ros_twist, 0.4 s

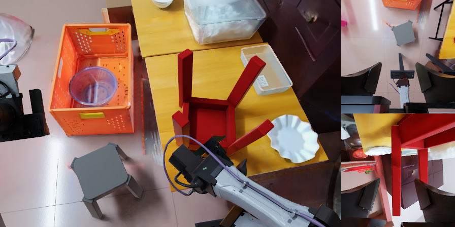R 215 -259 147, 48 -60 -64, 85 51 16, 87. L 277 274 311, 46 -1 -89, 1 -100 2, 87. Camera -6 3 854, 46 -12 -88, -16 -99 5

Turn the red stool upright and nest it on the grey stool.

right_twist: {linear: {x: 0.046, y: -0.051, z: -0.057}, angular: {x: 0.10, y: 0.04, z: 0.03}}
right_gripper: {position: 0.087}
left_twist: {linear: {x: 0.000, y: 0.000, z: 0.000}, angular: {x: 0.00, y: 0.00, z: 0.00}}
left_gripper: {position: 0.087}
